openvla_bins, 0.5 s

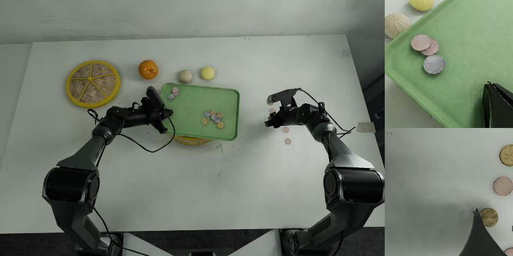R 307 -40 941, -14 -2 99, 93 -34 12, 35. L -83 -54 912, 65 -13 75, 52 79 -32, 0. Camera 912, -2 -36 -93

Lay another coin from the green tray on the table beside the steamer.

72 120 85 131 141 163 89 128 128 128 128 128 128 0
